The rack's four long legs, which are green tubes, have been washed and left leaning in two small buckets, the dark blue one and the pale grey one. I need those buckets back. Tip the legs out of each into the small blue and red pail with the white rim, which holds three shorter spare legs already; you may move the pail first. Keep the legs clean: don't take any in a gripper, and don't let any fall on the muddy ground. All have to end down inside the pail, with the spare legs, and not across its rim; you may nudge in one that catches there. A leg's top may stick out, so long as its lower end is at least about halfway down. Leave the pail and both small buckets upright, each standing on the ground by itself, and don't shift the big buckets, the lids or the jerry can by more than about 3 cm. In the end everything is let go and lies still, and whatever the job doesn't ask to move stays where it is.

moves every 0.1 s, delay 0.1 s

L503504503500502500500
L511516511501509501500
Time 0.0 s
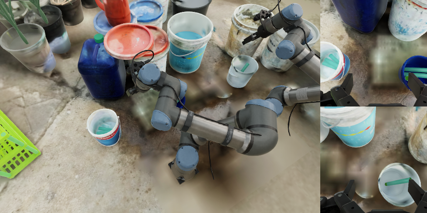C558 R630707494474588540586502552087 L470710405477588542586497552088

L525533523503519502500
L540548533505528503500
L554560538506534504500
L565567538508538506500
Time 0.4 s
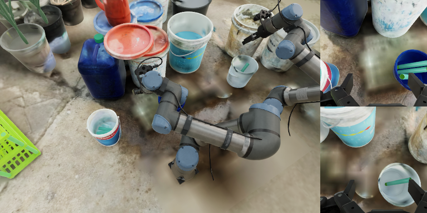C558 R630707494474588540586502552087 L483726416489585552597498523088

L576571534510541507500
L582570528512541507500
L585567520512539507500
L580560512512534507500
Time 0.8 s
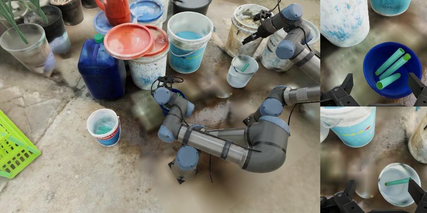C558 R630707494474588540586502552087 L512752427513577563596507472088

L572550505512528506500
L556537501510522504500
L536522499507514502500
L515509500503506501500
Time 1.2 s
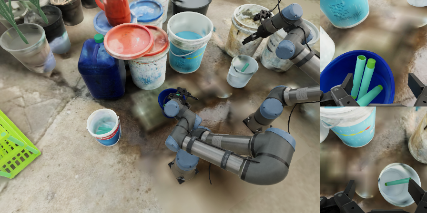C558 R630707494474588540586502552087 L534767428528570566583517446088

L504502500
hold
hold
hold
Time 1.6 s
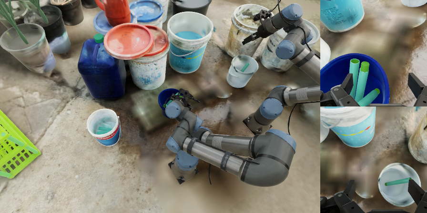C558 R630707494474588540586502552087 L535768428529569566582518446088

L501506500500500500488
L501511500500500500488
L501515500500500500477
L500515499499500500488
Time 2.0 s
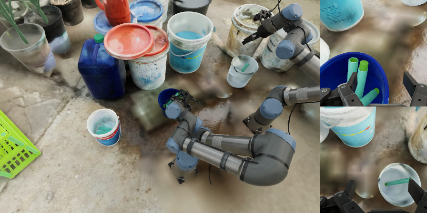C558 R630707494474588540586502552087 L536770428528569567582518446075

L501516499499500500477
L501515500500500500488
L501515500500500500477
L500514500500500500488
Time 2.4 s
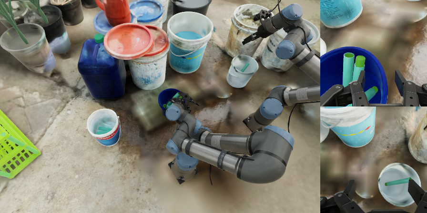C558 R630707494474588540586502552087 L536776428528569566582518446051

L500510500500500500489
L500509500500500500488
L500509500500500500488
L500510500500500500489
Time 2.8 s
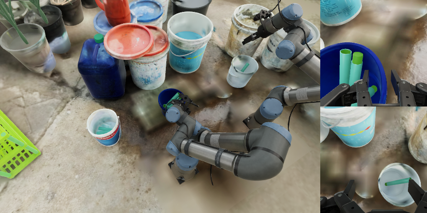C558 R630707494474588540586502552087 L536780428528570566582518446028

L500506500500500500472
L500502500500500500472
L500500500500500500474
L500500500500500500489
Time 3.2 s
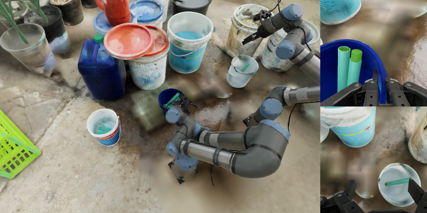C558 R630707494474588540586502552087 L536782428528569566582518446011

L500500500500500500489
L500500500500500500489
hold
hold
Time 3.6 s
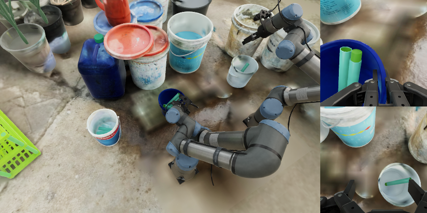C558 R630707494474588540586502552087 L536782428528570566582518446011

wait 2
L500494500
L500488500
L499483501
L499484501
L499484501
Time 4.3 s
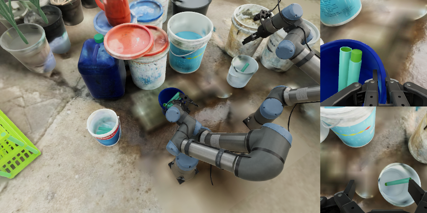C558 R630707494474588540586502552087 L536777428528570566582518446011

L500483500
L500488500
L500495500
L499499501
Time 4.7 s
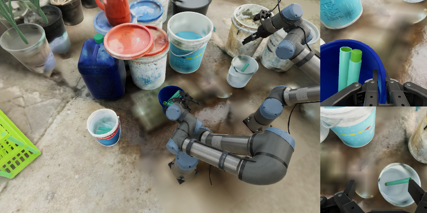C558 R630707494474588540586502552087 L536773428528570566582518446011

hold
hold
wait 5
L493495503500498499490
L473481510502492495490
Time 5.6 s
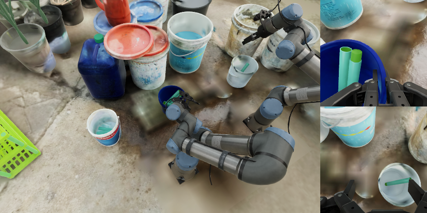C558 R630707494474588540586502552087 L535773428528569566582518446011

L443461518503483490490
L413442521506475485490
L388428517507470482490
L369420506510466481490
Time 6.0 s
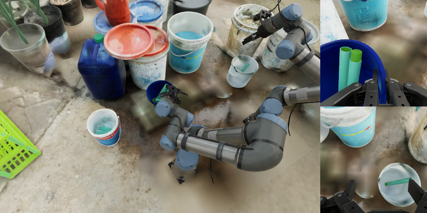C558 R630707494474588540586502552087 L507754435519561577596506472011

L412448500507478488490
L409448489508478487490
L397442476510476486490
L409448477508478488490
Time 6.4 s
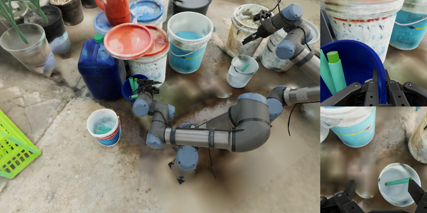C558 R630707494474588540586502552087 L468731432502550587599489504011

L420455470509481490490
L423456464509482490490
L410449454511479489490
L446469468507487493490
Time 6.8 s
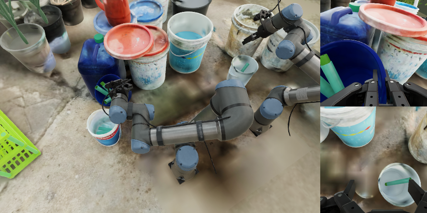C558 R630707494474588540586502552087 L441716421488542590594476524011

L477487485503494497490
L495497496
hold
hold
